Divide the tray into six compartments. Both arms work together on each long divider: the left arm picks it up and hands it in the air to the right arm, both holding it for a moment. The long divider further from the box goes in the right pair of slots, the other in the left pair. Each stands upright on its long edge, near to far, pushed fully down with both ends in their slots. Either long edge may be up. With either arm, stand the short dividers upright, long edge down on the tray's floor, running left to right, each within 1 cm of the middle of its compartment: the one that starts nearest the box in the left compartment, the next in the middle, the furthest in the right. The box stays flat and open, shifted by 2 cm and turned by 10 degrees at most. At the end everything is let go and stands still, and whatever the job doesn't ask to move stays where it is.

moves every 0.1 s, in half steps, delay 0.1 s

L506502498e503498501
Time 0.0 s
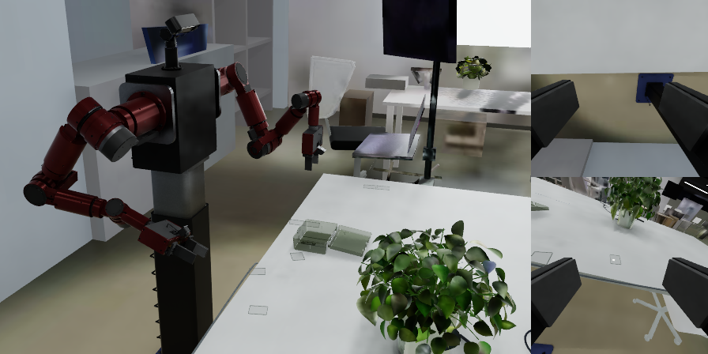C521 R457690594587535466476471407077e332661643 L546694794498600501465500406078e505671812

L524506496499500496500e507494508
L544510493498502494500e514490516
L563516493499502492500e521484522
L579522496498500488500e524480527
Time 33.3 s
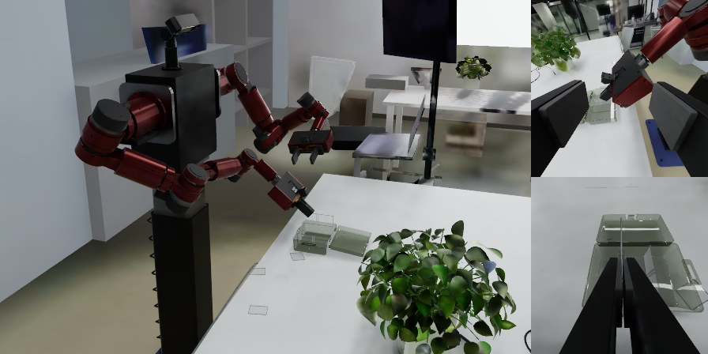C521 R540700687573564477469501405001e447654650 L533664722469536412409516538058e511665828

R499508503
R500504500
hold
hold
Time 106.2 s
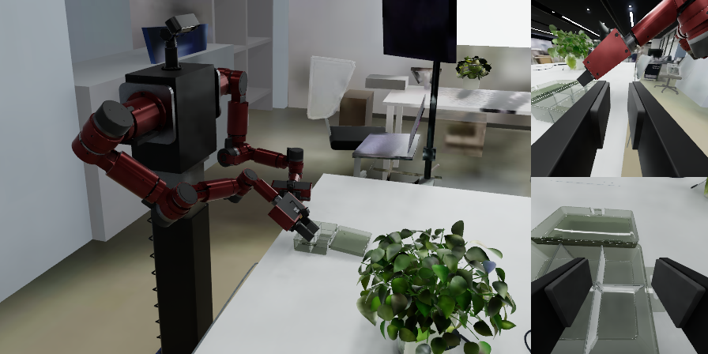C521 R541708666574561473470494405056e439666639 L520700713487500401401499513016e474687818

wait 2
R498492501
R496486501
R487476505500500500522
R478466510500500500522
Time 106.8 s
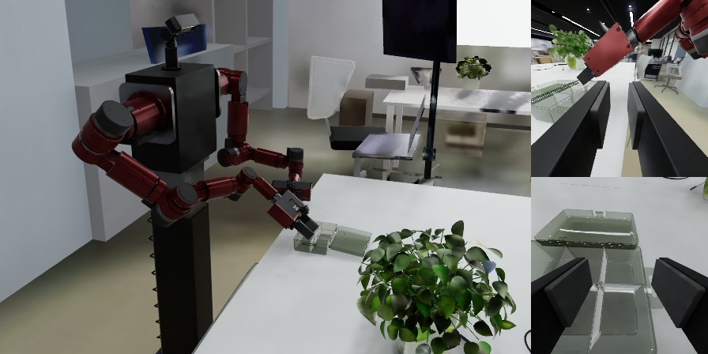C521 R540705667575561473470494405070e439666639 L520700713487500401401499513016e474687818

R462462520502500499507
R450460526
R449470529
R449476529
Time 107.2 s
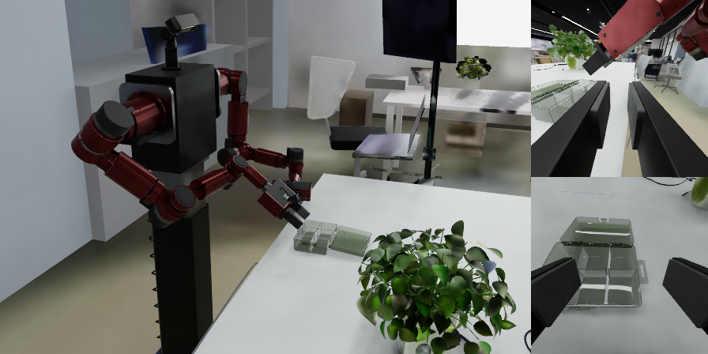C521 R532698671575561473469495405078e437668639 L520700713487500401401499513016e474687818

R463486521
R478492516
R490496508
hold
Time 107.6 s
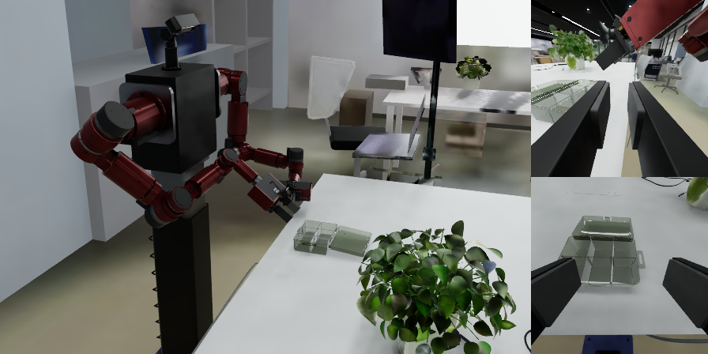C521 R525694675575561473469495405078e434669640 L520700713487500401401499513016e474687818

hold
hold
hold
hold
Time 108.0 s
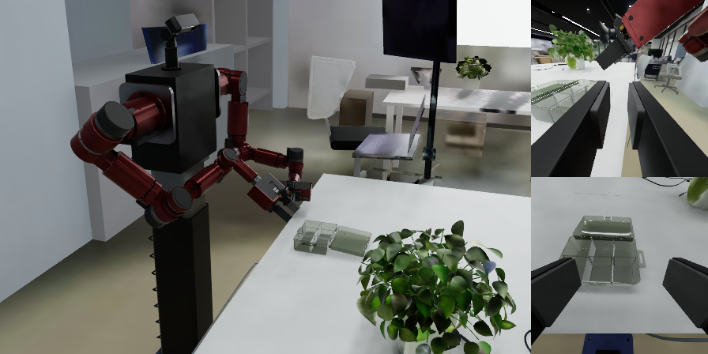C521 R525694675575561473469495405078e434669640 L520700713487500401401499513016e474687818

hold
hold
hold
hold
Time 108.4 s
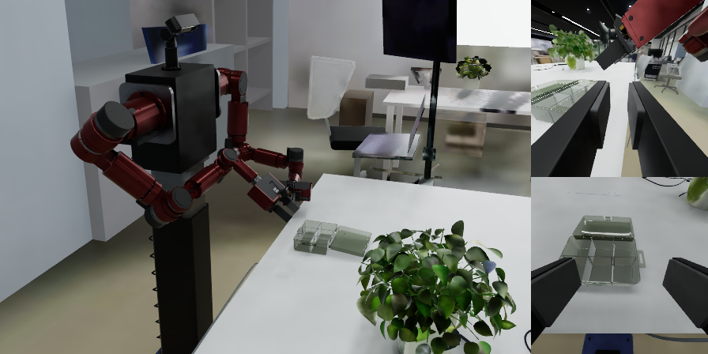C521 R525694675575561473470495405078e434669640 L520700713487500401401499513016e474687818

hold
hold
hold
hold
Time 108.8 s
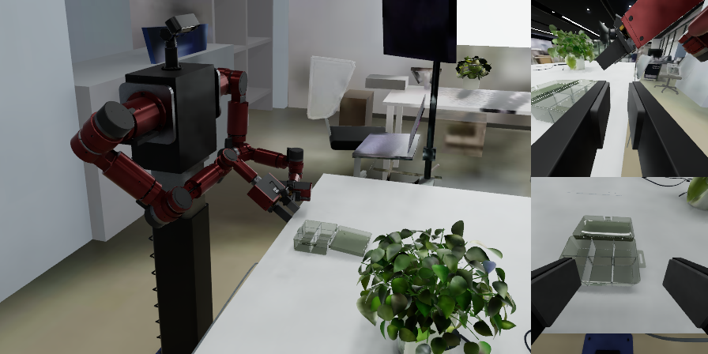C521 R525694675575561473470495405078e434669640 L520700713487500401401499513016e474687818

done
